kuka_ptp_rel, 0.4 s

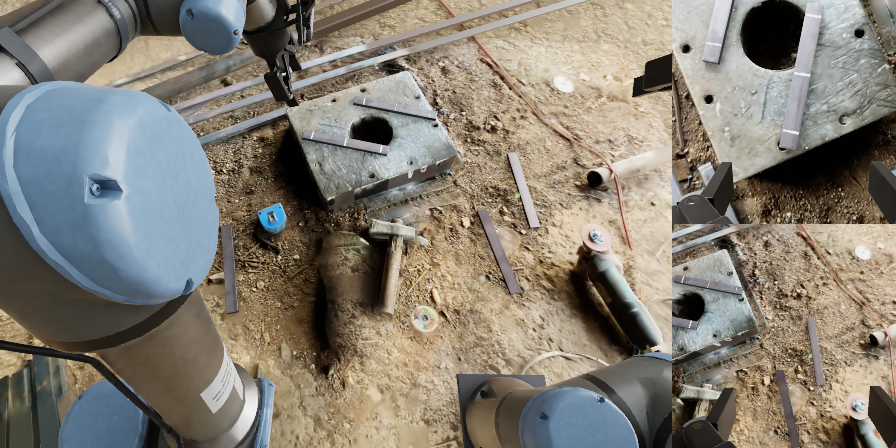R joints -73 -53 -112 -77 81 14, 370 -368 507, 50 -1 -87, 0 -100 1, 88. L joints -89 -110 -92 -67 73 91, 613 101 239, 1 -29 -96, -100 1 -1, 88. Camera 56 11 831, 40 0 -92, 2 -100 1

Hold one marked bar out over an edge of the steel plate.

L: PTP_REL {A1 -3.75, A2 -4.90, A3 1.46, A4 1.63, A5 0.09, A6 4.39}
